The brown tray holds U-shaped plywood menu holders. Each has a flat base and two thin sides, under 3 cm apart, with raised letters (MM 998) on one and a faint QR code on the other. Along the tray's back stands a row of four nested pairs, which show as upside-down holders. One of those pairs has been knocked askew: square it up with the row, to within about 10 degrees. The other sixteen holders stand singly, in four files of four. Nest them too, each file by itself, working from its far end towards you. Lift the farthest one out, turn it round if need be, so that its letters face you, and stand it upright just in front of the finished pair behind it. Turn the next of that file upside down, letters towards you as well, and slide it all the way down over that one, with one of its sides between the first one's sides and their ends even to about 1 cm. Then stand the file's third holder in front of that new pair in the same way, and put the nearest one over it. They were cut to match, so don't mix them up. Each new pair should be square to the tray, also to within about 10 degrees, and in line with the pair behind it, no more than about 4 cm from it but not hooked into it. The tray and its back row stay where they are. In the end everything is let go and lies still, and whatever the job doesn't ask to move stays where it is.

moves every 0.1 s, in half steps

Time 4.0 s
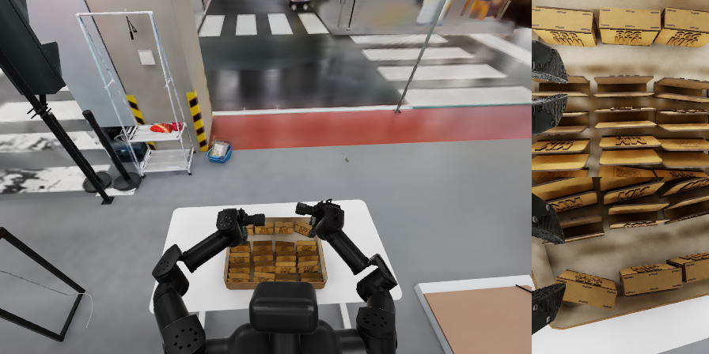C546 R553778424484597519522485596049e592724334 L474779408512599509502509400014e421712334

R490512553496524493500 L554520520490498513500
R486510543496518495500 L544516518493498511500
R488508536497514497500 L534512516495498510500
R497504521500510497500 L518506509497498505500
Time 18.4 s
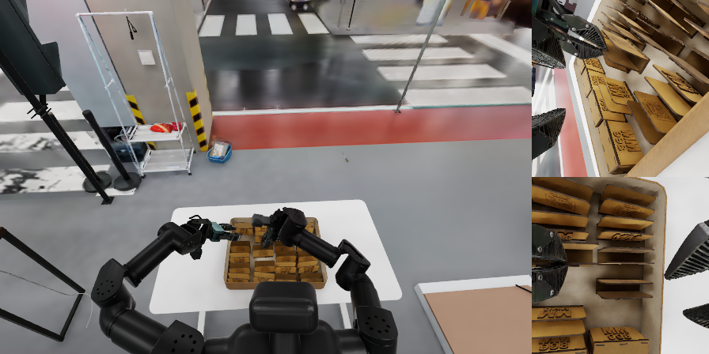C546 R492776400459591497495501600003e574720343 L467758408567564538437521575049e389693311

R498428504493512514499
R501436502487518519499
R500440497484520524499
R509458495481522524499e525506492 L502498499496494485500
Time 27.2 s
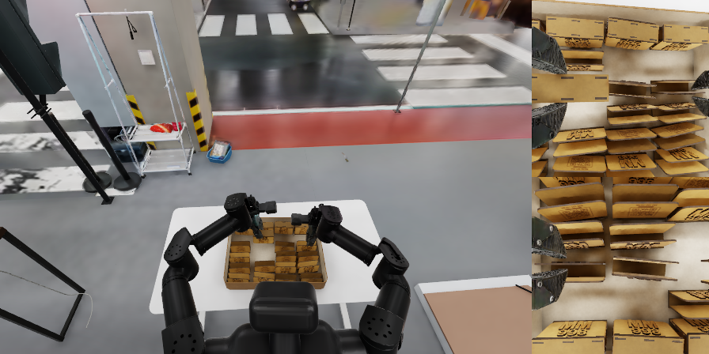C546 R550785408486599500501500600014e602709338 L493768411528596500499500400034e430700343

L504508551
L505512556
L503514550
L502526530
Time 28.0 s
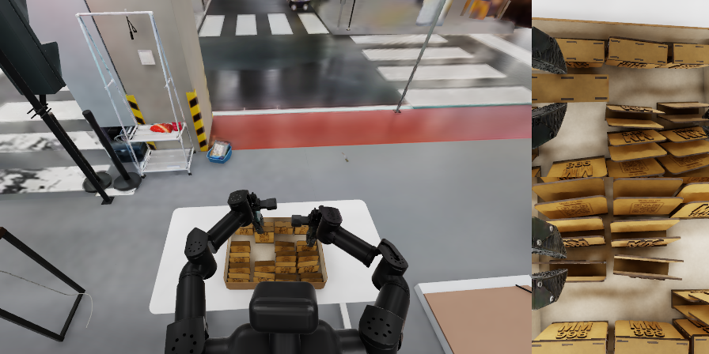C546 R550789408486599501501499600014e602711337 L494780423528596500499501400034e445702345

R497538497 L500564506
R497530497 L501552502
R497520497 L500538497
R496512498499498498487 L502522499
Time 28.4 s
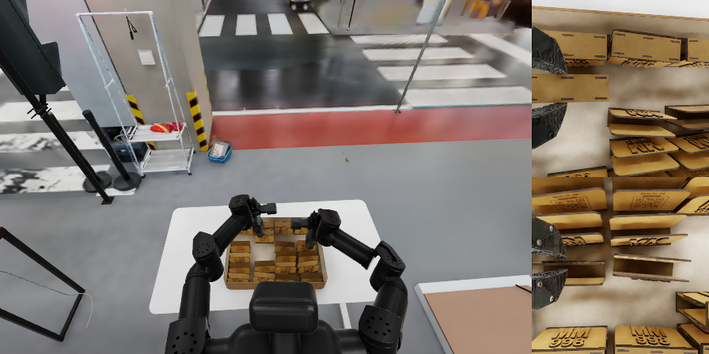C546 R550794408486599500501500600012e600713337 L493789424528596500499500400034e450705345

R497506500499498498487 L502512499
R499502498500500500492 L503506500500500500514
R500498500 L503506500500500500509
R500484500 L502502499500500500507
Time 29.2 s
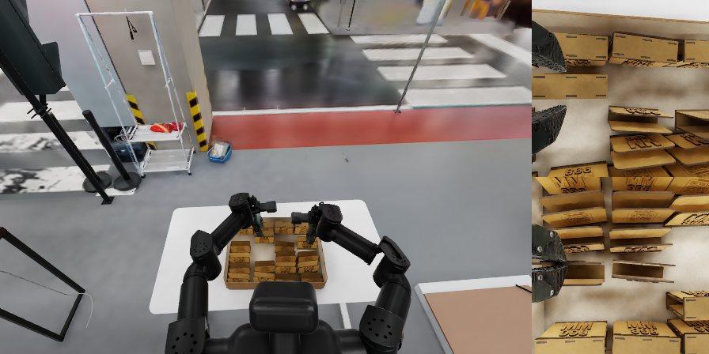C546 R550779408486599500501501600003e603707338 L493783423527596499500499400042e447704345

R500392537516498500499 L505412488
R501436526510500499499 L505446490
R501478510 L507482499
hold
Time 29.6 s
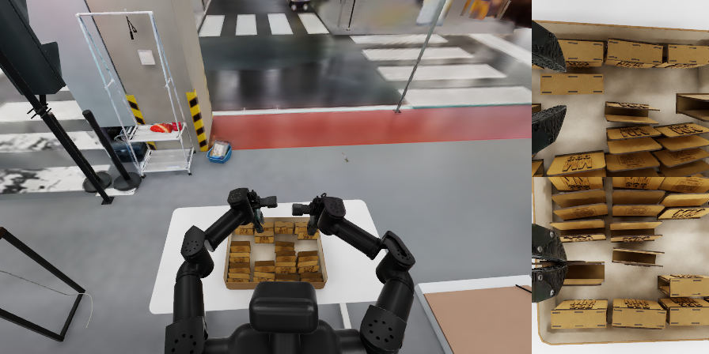C546 R550768412486599505501495600003e603702340 L494774422527596500499500400042e442700346

hold
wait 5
R498506523497498500499
R498514544492498499499
R498526544492500499499
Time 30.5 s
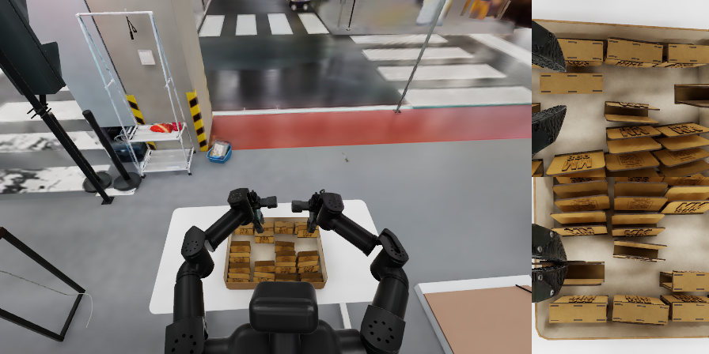C546 R550770417487599501499499600003e599702343 L494774422527596500499500400042e442700346

R497534534
R498546523
R497554515
R497560505
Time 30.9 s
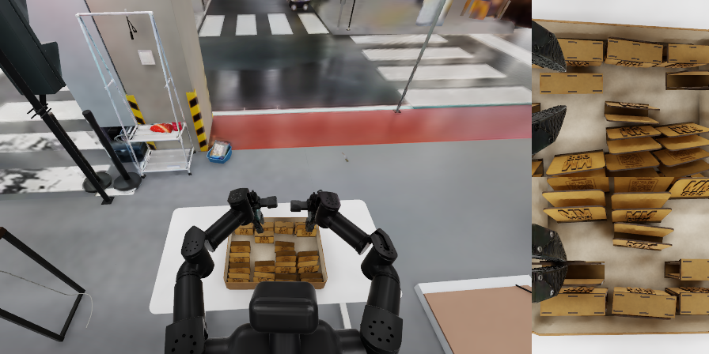C546 R550778422487599501499499600003e593704345 L494774422527596500499500400042e442700346

R496560501
R497560497
R497560497
R497546497
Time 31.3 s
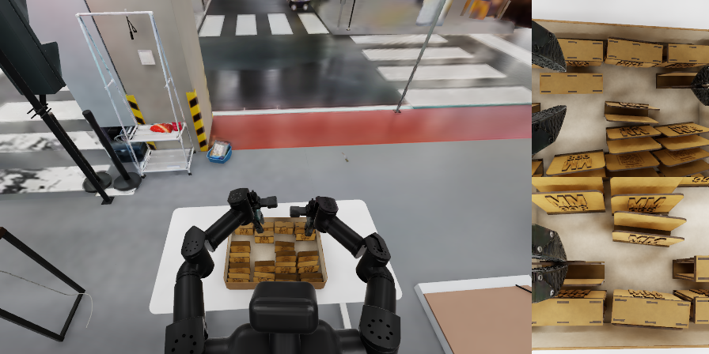C546 R550791423487599501499499600003e589709344 L494774422527596500499500400042e442700346

R496530495
R496514498498500501514
R497504497498500501511
R499498498498500501508
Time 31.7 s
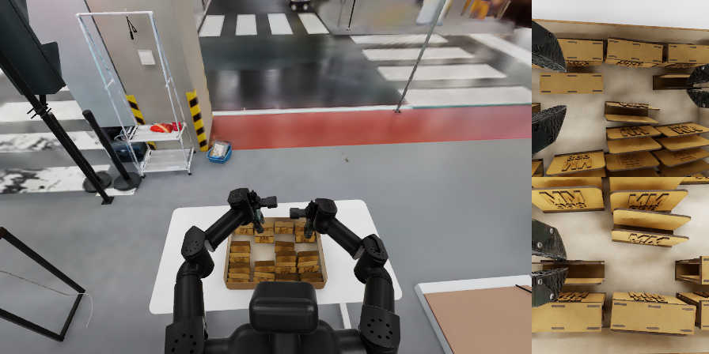C546 R550793422487599500499500600010e588710344 L494774422527596500499500400042e442701345

hold
R497484500 L527502488500498494472
R497472500 L554504478501498489472
R498450501 L565506471500500487479
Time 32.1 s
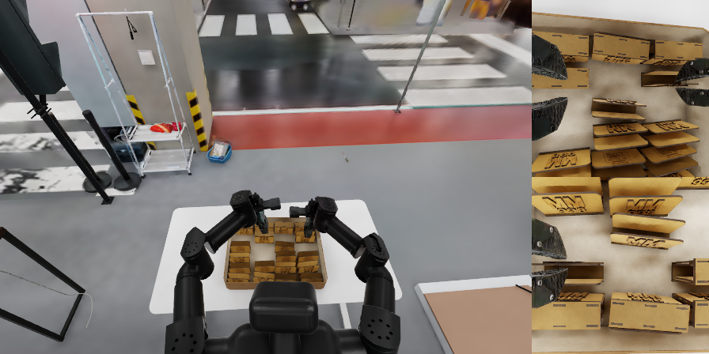C546 R550789422487599499499501600011e590708344 L501775419532595500500500400019e442703345

R501436502 L563506473500498487491
R507440481506494508538 L556506476501498489500
R514452457512486514538 L550506479501500492500
R525462442511484517530 L544506481501498492500
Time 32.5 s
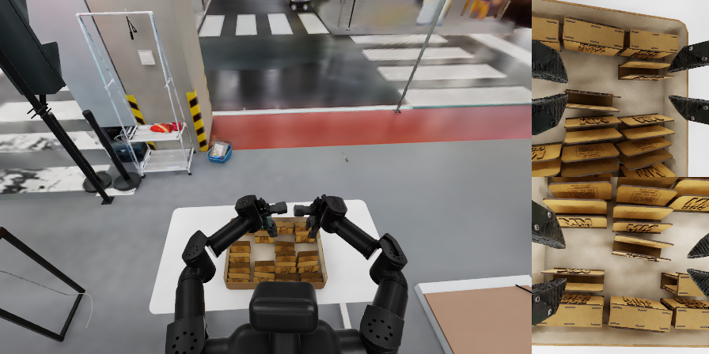C546 R551778416480598503492496600041e602706339 L512776415539592501502501400014e442706344

R522462442513482518513 L549506480499498490500e503508497
R520460444515482518500 L549508480499500490500e505510496
R520468452512486514500 L538508483502500493500
R518468450514482514500e563496431 L546510480501498492500
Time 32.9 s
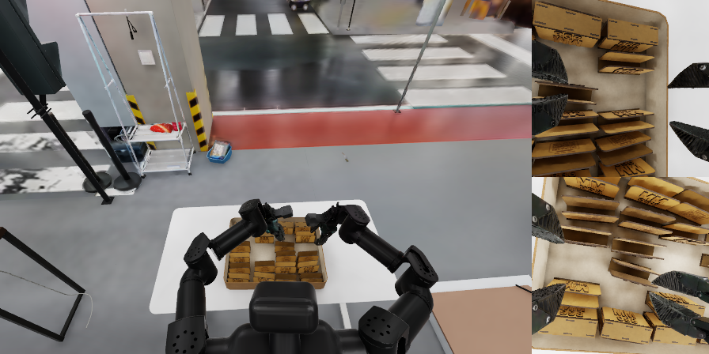C546 R554770406468594509480484597049e619704326 L521778411545589502503501400014e444709343

R517462446518478519500e568490419 L553510476499498490500
R519476460512488514500 L540506482499500493500
R519478463513488512500 L541508481499500490500
R511470454520480517500 L553510479501498489500
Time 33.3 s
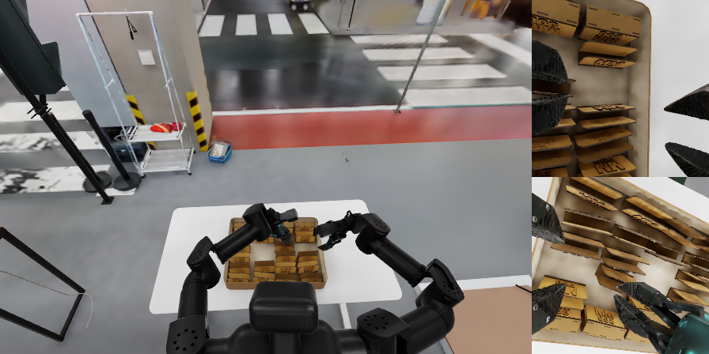C546 R556763397455588516470469590049e629701313 L531780407551586503504501400014e446713342

R522470455523480518500 L564514470500498487500
R519478463520482514500 L557510475498498488500
R515488474513490510500 L537508482499498493500e509506498
R510492481512492508500 L529506488500498494500
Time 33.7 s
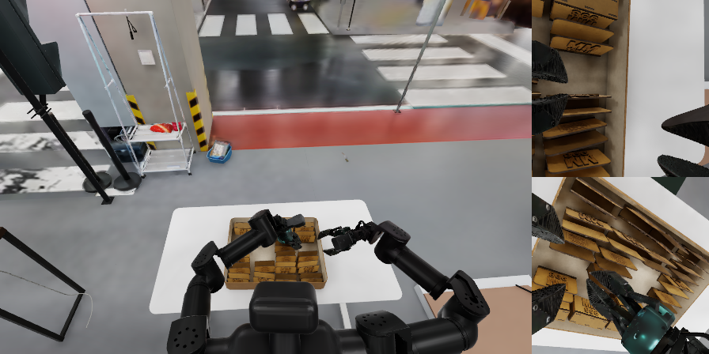C546 R559759391444580522464453581049e636694302 L541782403557582503505500400014e449717340

R506492485512492508500 L524506491502500496500
R507494489511494507500 L525504489500500494500
R508496491508494504500 L521504490
R506498492505496503500 L518502493
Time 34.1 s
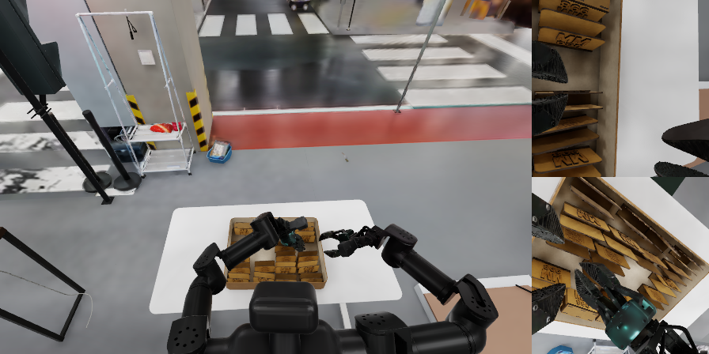C546 R559757389439576524462446575049e637691298 L546783401559581504505501400014e450718339

R503498495505496503500 L516502494500500497500
R503500495 L509502498
R505498493510496505500 L506502498499498496500e491496502
R504494492516490510500 L509500498501498492500e488498502
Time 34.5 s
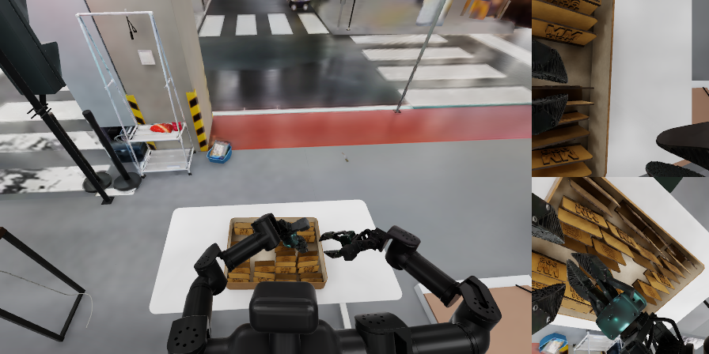C546 R559756387435571527461439569049e638690296 L549783399562578504506500400014e451719339

R511498488518490509500 L501502502502500493500
R508500494511494507500 L502502499
R506504495
hold
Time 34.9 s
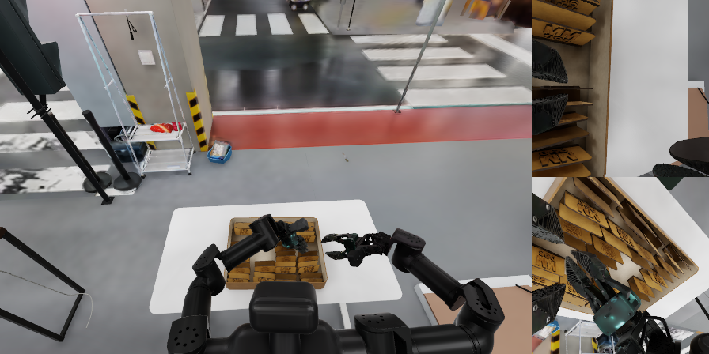C546 R561755386432567528461433563049e639688295 L549784399564577504506500400014e449720339

hold
hold
R499498498514494507500 L498516501
R499496496527486514500 L498532501
R509506495516492507500 L496542498
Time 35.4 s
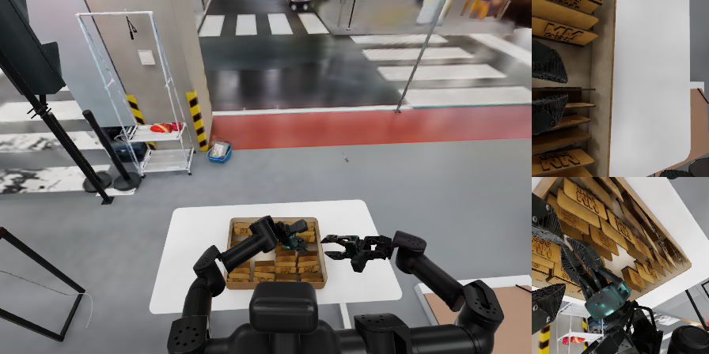C546 R560754386426559532462424553049e639689295 L549787400564577504506501400014e450721338

R509506498 L499540498
L499530498
L499520498
L500510500500498500486
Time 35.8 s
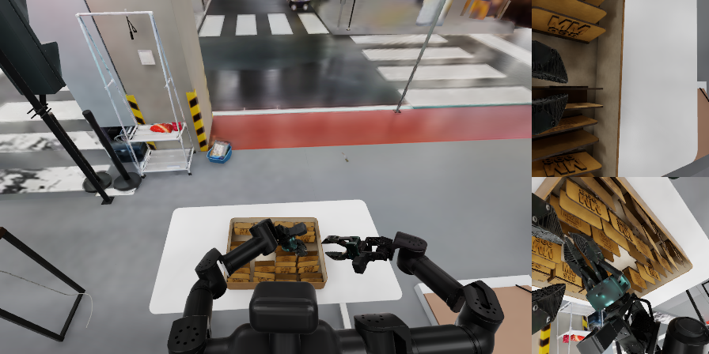C546 R560755386426559532462424552049e639689294 L549792399564577504506500400011e451722337

L500506500500498500486
L502502499500500500492e498488507
Le498486510
L495484504
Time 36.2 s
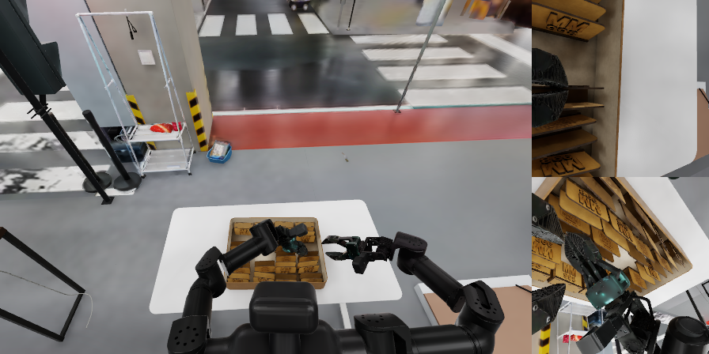C546 R560755386426559532462424552049e639688294 L549793399564577504506500400002e450721338

L495468504
L501446502
L503432500
L503428500
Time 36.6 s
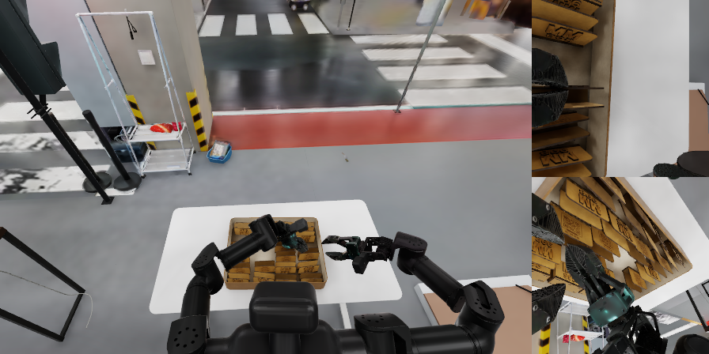C546 R560755386426559532462424552049e639688294 L548782399564577504507500400002e448718339

L501428502
L501428502495494491498
L504428502491488484498
L498436501488484479498
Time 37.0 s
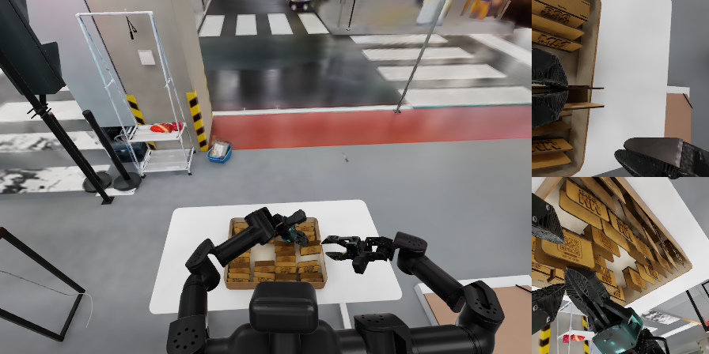C546 R560755386426559532462424552049e639688294 L549768400569572505512495401002e444716340

L499442498485482473498
R498500501514494507500 L492460499484482472498
R498500501529488512500 L487474498481482471498
R504508499530488511500 L483486499478482471498
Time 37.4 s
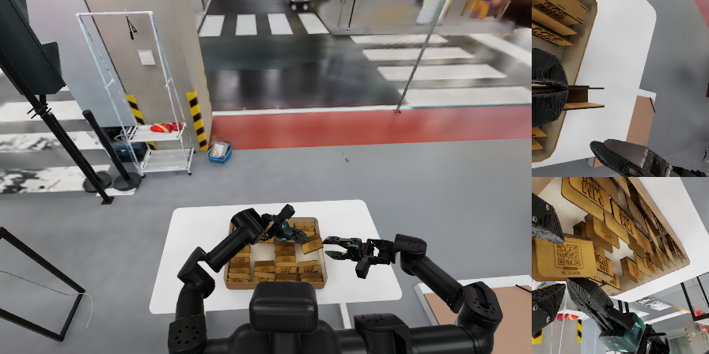C546 R560754386422551535464416541049e639689294 L547760400580559507522482404002e439721336

R502506499532488513500 L480488498480484470498e466530472
R500504500533490511500 L473488499480486470498e464526470
R500506497533492511500 L466488500480486473498
R500506497533492511500 L467484501478488471498
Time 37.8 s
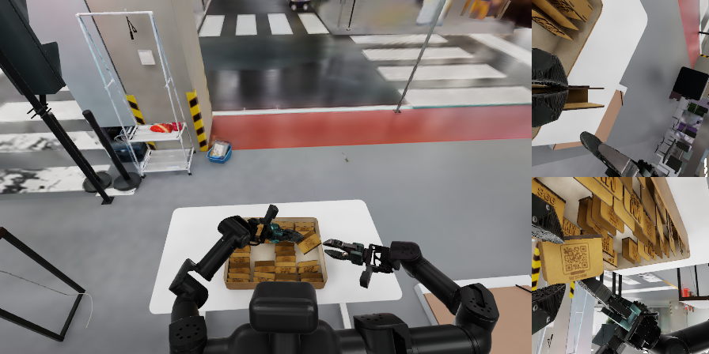C546 R560753386414531540471405512049e638692295 L541757400591540509526460412002e432728329

R500508497533494511500 L467484501477488470498
R483502504533496511500 L470486502477490470498
R468502506529496510500 L477490501478492474498
R469500503519496507500 L487494500486494483498
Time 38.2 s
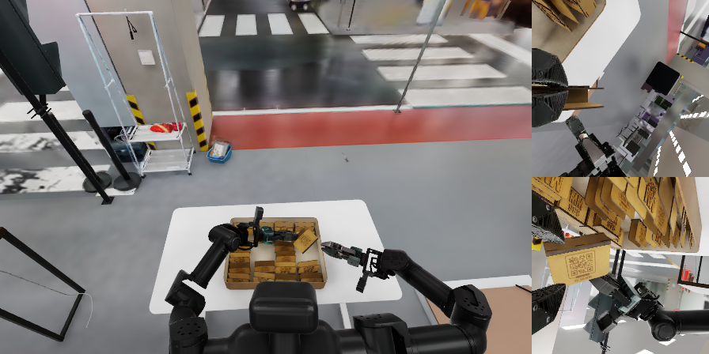C546 R557753387411515543479403489049e637696295 L535755400597523511523443421002e429733323

R479500502522498508500 L489492499485496479498
R481496505533500511500 L487488500478496471498
R480504501536500512500 L487492503475494471498
R482506500533500511500 L491490502477496472498
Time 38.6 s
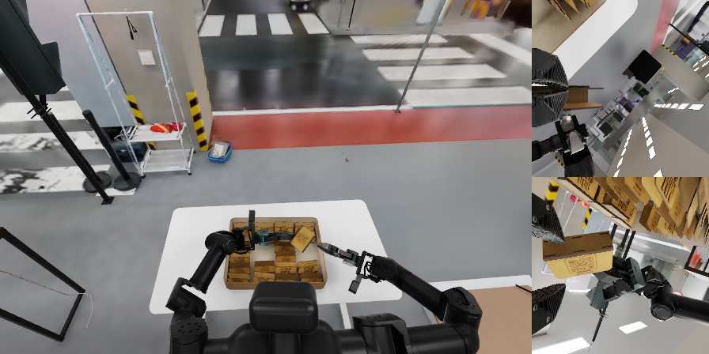C546 R553751389410497544486407465049e636702296 L532753400599506512513429431002e430736320

R490506501518500506500 L496494501486498483498
R491504502519502507500 L494494502485498482498
R491498505533506511500 L493486501478500471498
R484506503519504507500 L491494502476500468498
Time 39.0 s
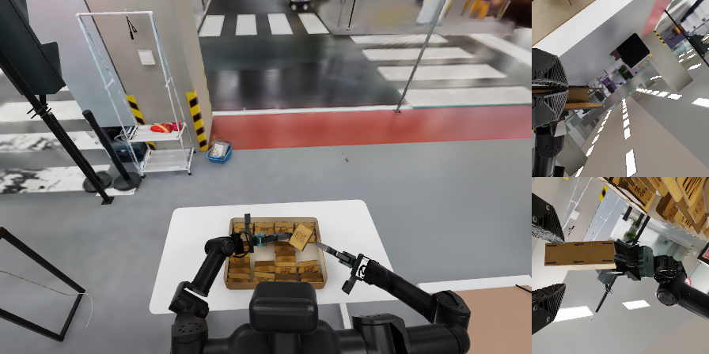C546 R552751389412483544491415449049e633708297 L529752400599491512500419441002e433738319

R484508503 L493492504477500470498
R494500505 L497494503486500483498
R497498503 L500496503495500497498
L503494503e494492508
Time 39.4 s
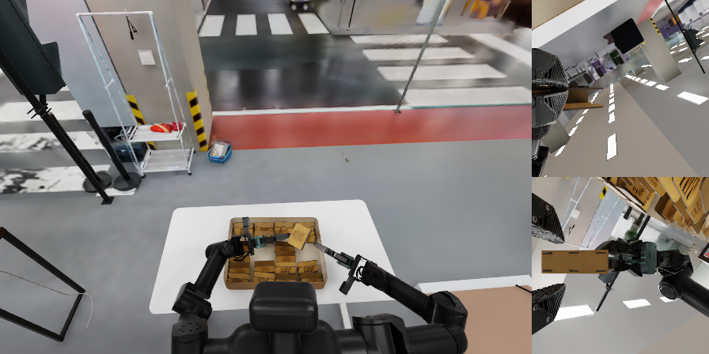C546 R550751389412482545491415449049e632710297 L528751400597482513492415449002e435739319

L503494503
L504498502
L504496502
L503496500
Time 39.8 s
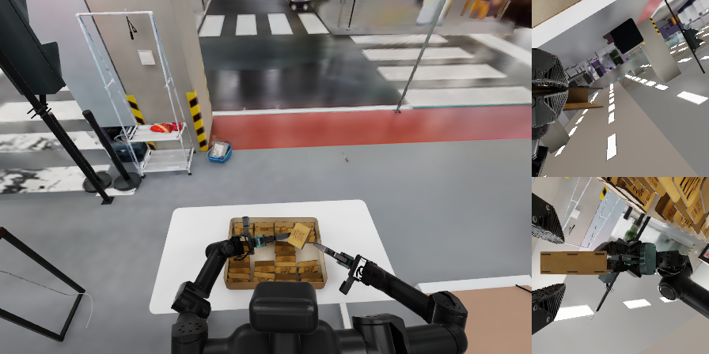C546 R550751389412483545491415449049e632710297 L529751401597482513492415449002e434738320

hold
hold
hold
hold
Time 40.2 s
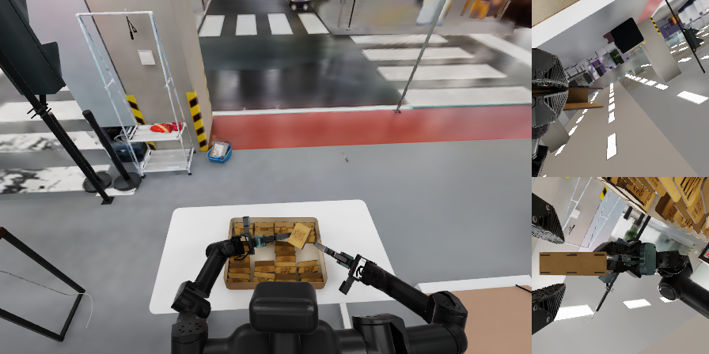C546 R550751389412482545491415448049e632710298 L529751400598482513491415449002e434738320

hold
R476496512
R453490524
R454486520
R469490513
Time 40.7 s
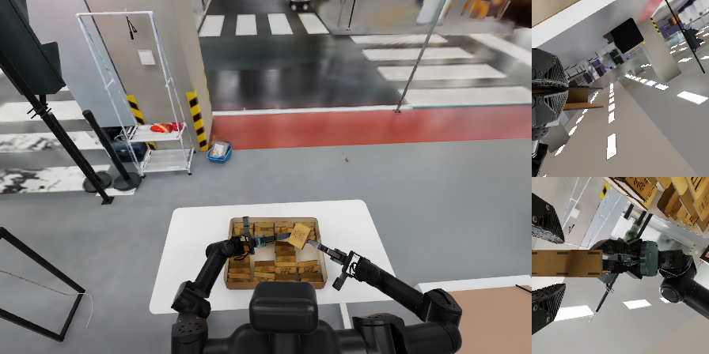C546 R544750393412482545491415448049e631712300 L529751400598482513492415449002e434738320

R484496509498498501495
R490498503498498501495
R497500503500500500473
R500502500500500500475
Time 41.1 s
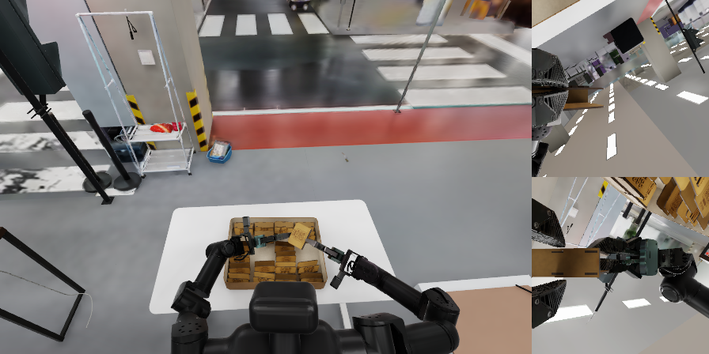C546 R541749394412482544491415449037e630714301 L529751400597482513491415449002e434738320

R502502499500500500482
R500500500500500500488
R500500500500500500488
R502500499500500500488
L498500501500500500514
L498500501500500500507
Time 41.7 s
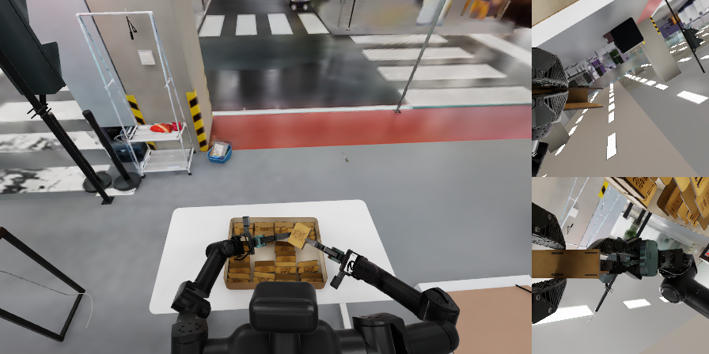C546 R541749394412482544491415449034e630713301 L529751401597482513491415449006e434738320

R510502494 L482496510e488484513
R522504489 L466494518e481478518
R518510500486508496490 L446502514506500510500
R510514512472518492490 L439506505511498519500
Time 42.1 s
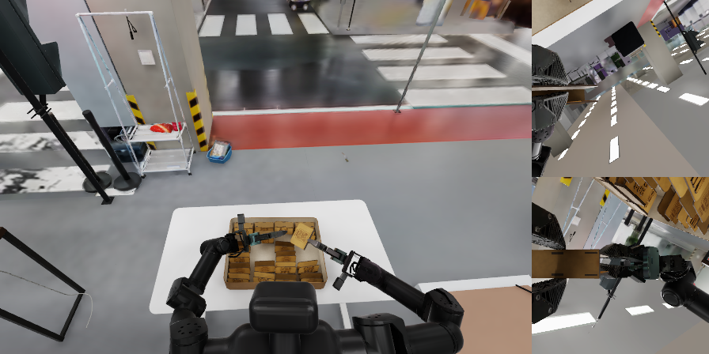C546 R544750394413485547489413452034e631711299 L523750403598484513494415447008e430735322

R503510510469518492490 L436510502513498525506
R506508510471518490490 L440510501515500527506
R506508513471518490490 L446514504515502530500
R505508512469518492490 L453518506515502530500
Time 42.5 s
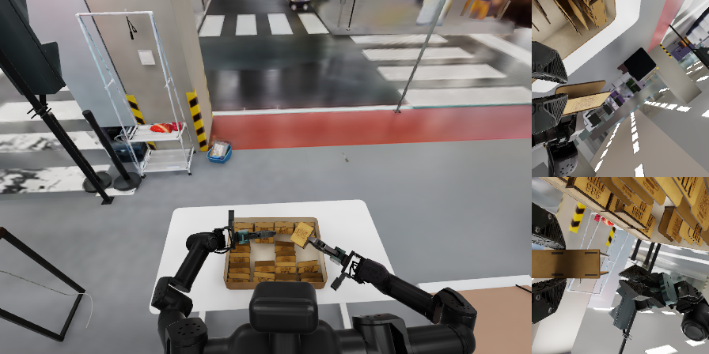C546 R545754398422506562476405479034e635704296 L508754404599506513513423438013e419730320

R503506513469518492490 L455522509516502531500
R503506513471518490490 L452528512517504533500
R503504513472520492490 L451530513517506533500
R503502513471520493490 L451530513517506533500
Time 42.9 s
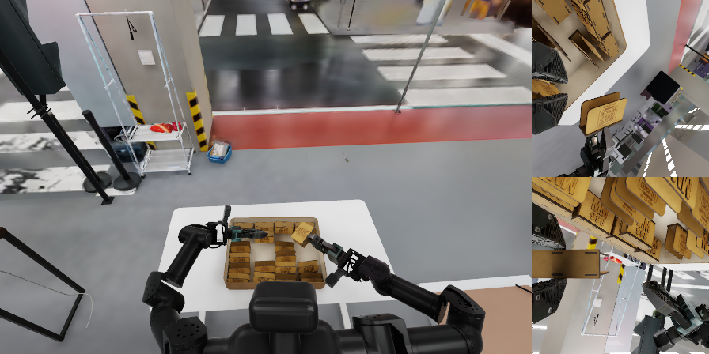C546 R546756400431524569468405502034e637699295 L500760406596525512526434429013e414724321

R502504512471518493490 L451528513516508534500
R503502516472518492490 L452528512516508534500
R502502514471518490490 L451528513514510532500e492480509
R499500514472518492490 L449530511514512532500
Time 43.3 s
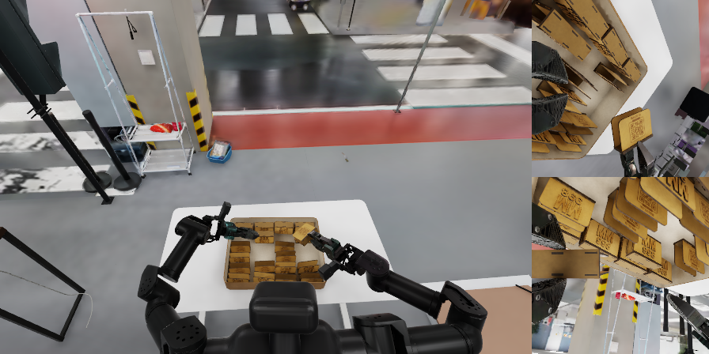C546 R548759403446547569463412531034e636699297 L487768409586550511537453419013e411718324

R497500515474518494490 L452528514514510532500
R497502515472518495490 L451528513514512532500
R496500517471518493490 L454528510513514531500
R496500517472518492490 L457528511511514532500
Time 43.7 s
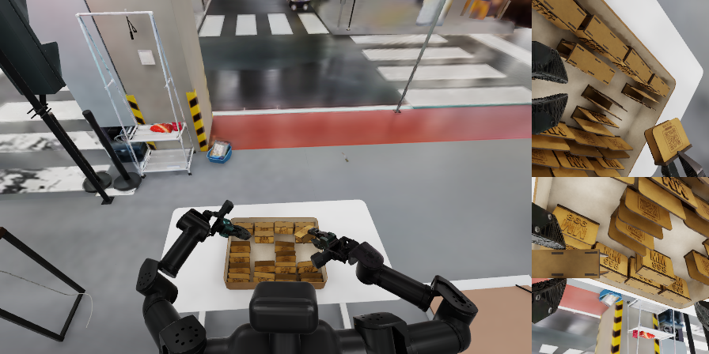C546 R549762406458564564464423553034e634703301 L479773411575566510538469413013e410714326

R493498516474518494490e468546540 L460526508509516532500
R494500515472518495490e464544544 L467522507509518532500
R497500515472518495490 L475522508509518532500
R497500515472518492490 L481518505509518532500
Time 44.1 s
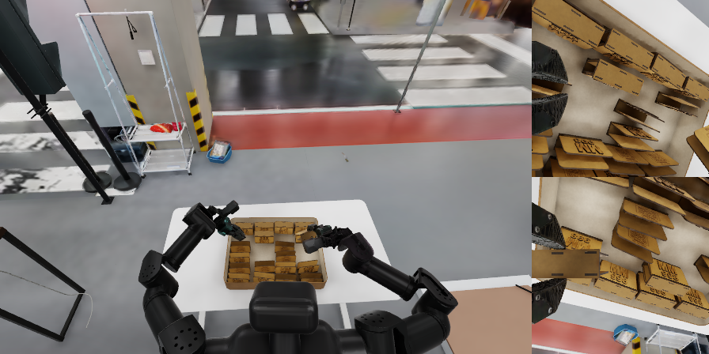C546 R550763408472581552469442575034e626711312 L470779413555583506532486406013e412709330

R496502514472518492490 L484516503507518530500
R495504512472518492490 L487514500506520532500
R496504511472518492490 L490512501503520531500
R493504511472518492490 L493510501503520531500
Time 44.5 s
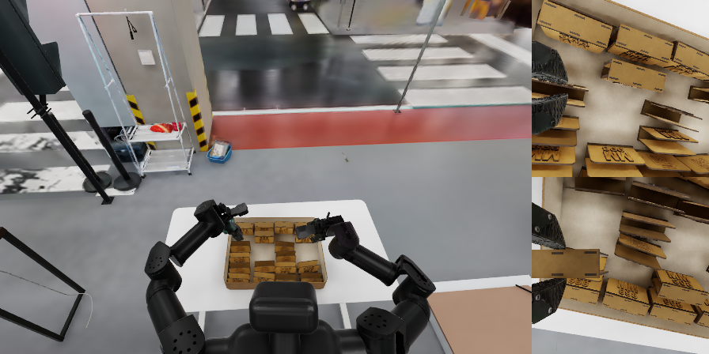C546 R550765410484592535478462590034e615713324 L467782414536593504520496402013e416705334

R498504510472518492490 L490510501503522531500
R496504508472518492490 L490510501502522530500
R498506507471518490490 L491510502500522531500
R498506507471518490490 L490510501499522533500
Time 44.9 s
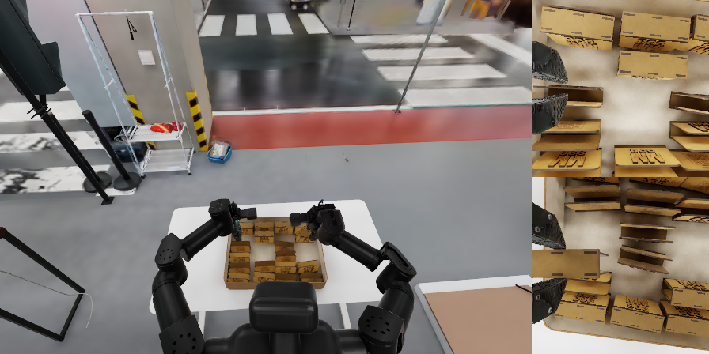C546 R551767410494599515489484598034e604711335 L465784414513599500504500400013e421702339

R498506507471520490490 L496506501500512518500e523500512
R498506507471520490490 Le506508500
R497502505485510494490e469466531
R498498504e495474512
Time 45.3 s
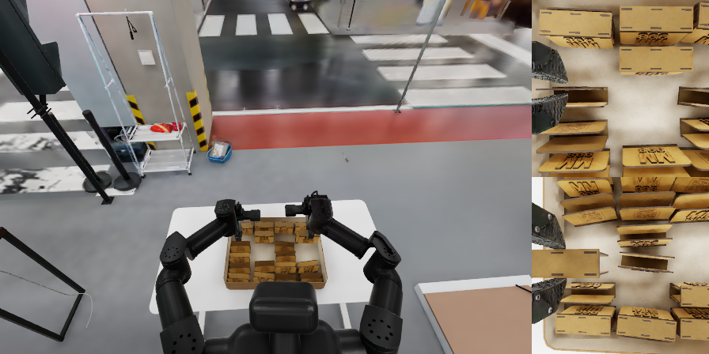C546 R550769411500600500499500600034e595707343 L465785414508600500500500400013e424702340

R506496500
hold
hold
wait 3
R501504526 L497516500
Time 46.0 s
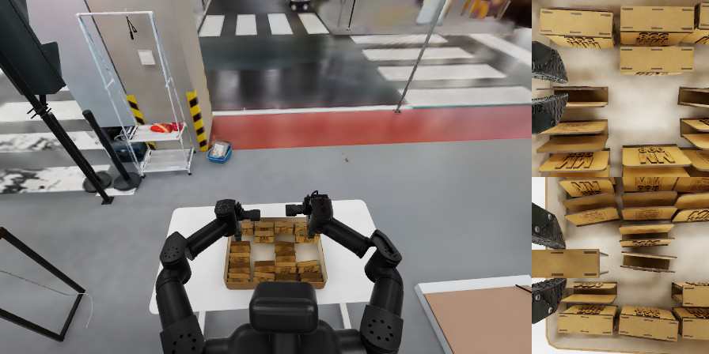C546 R551769412500600500499500600034e595705343 L464785414508600500501500400013e424702340

R500508552 L497532500
R495510556 L502538499
R496510551e457478523 L504538499
R496524532e470484515 L502528499
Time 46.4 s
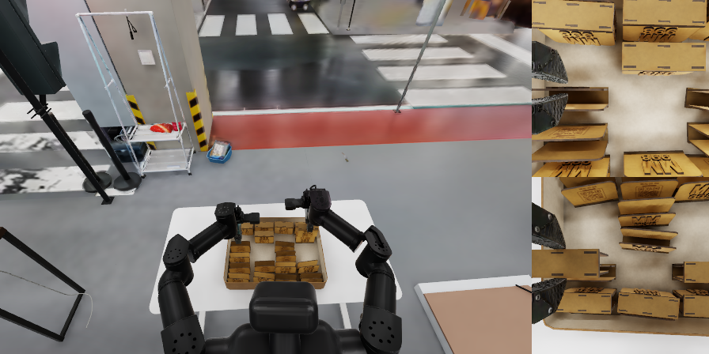C546 R550771421499600500499500600034e588703347 L464791414509600500501500400013e425705340

R502532514 L502520499
R497548503 L503510500500502500486
R497558503 L504506499500502500486
R497564500 L503502500500500500492
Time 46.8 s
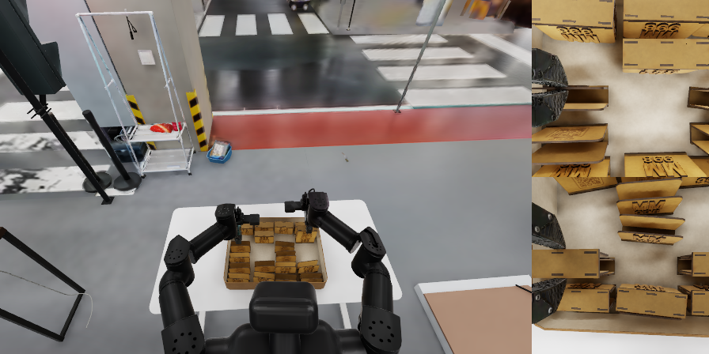C546 R551781424500600501499499600034e584705347 L464794414509600500501500400002e426706339

R498564501
R497552500 L503484500
R497538497 L503468500
R497522497 L504446502
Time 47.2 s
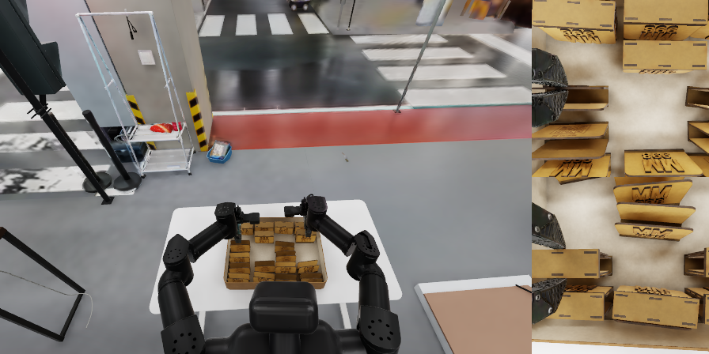C546 R551790425500600501499499600034e581709347 L463790413508600499502499400002e425704340

R497512497 L504432502
R496506498 L504448505
R496504498500500500514 L502446506
R496504498500500500510 L503436503503502500498
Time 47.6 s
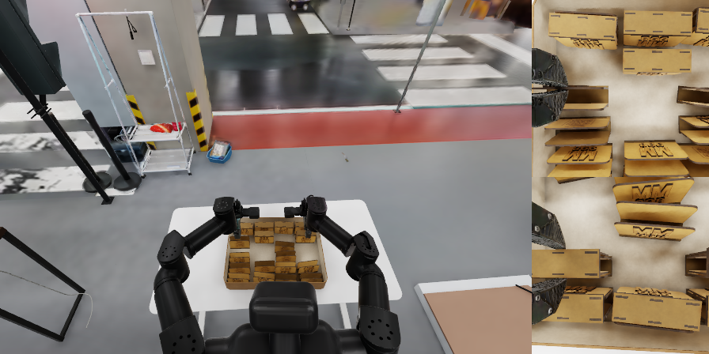C546 R551791425500600500499500600038e581709347 L464778414508600500501499400002e422699340

R496504498500500500508 L504448507
R497500500 L504452517510502499498
L502442524516500500498e485490494
L504452523514500498498e488494495
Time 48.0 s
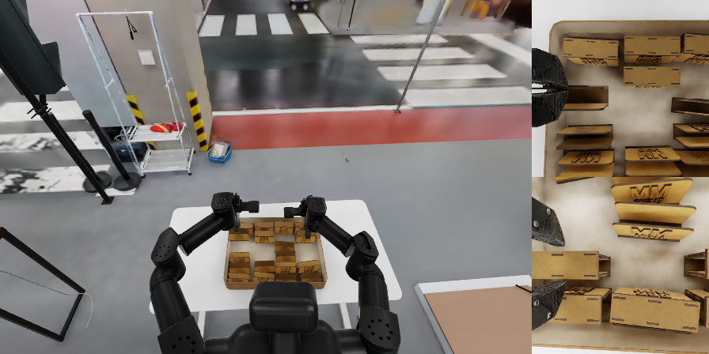C546 R550791424500600500499500600042e581709347 L464767417508599507501507400002e419695339

R500476500 L506482508510546502498
R500454500 L503498500508586506498
R504464505 L493500498505556506498
R504488505 L491500502503516503498
